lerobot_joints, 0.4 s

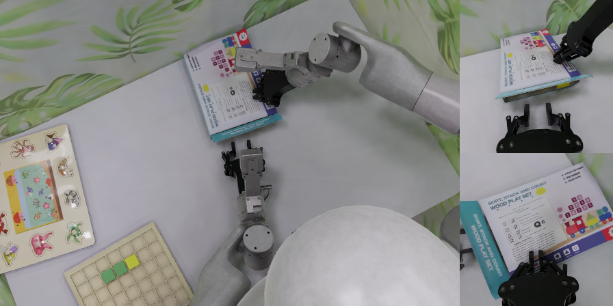R joints 39 47 -57 -86 24 39 41, 472 -155 51, 25 45 -86, 89 -45 2, 8. L joints -5 15 68 -91 -26 6 45, 378 -64 31, 87 -29 -40, -32 -95 -1, 28. Camera 120 92 1124, 23 -11 -97, -44 -90 0
{"right_j1.pos": 39.2, "right_j2.pos": 47.2, "right_j3.pos": -56.6, "right_j4.pos": -85.9, "right_j5.pos": 23.8, "right_j6.pos": 39.2, "right_j7.pos": 40.5, "right_grip.pos": 12, "left_j1.pos": -4.5, "left_j2.pos": 14.7, "left_j3.pos": 68.0, "left_j4.pos": -91.4, "left_j5.pos": -26.3, "left_j6.pos": 6.1, "left_j7.pos": 45.0, "left_grip.pos": 39}

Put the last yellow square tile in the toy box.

{"right_j1.pos": 39.0, "right_j2.pos": 47.0, "right_j3.pos": -57.2, "right_j4.pos": -85.5, "right_j5.pos": 23.6, "right_j6.pos": 39.4, "right_j7.pos": 40.9, "right_grip.pos": 14, "left_j1.pos": -3.5, "left_j2.pos": 44.3, "left_j3.pos": 66.5, "left_j4.pos": -109.8, "left_j5.pos": -32.1, "left_j6.pos": 2.6, "left_j7.pos": 25.5, "left_grip.pos": 39}
